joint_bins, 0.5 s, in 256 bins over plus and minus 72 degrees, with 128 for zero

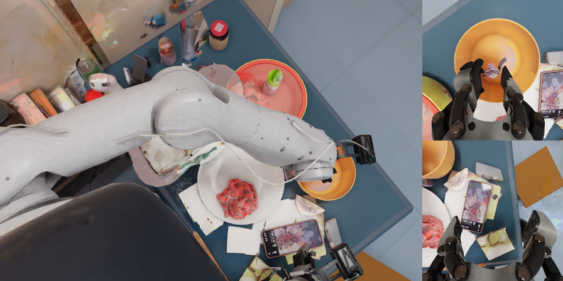R joints -100 -96 88 -136 -102 6 82, 344 -246 157, 56 -10 -82, -17 -98 0, 101. L joints -10 -104 50 -51 -51 15 -24, 543 -82 112, 39 -23 -89, -51 -86 0, 27. Camera 210 3 1032, 13 17 -98, 80 -61 0

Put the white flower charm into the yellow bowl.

128 128 128 128 128 128 128 217 148 124 122 149 143 126 128 0
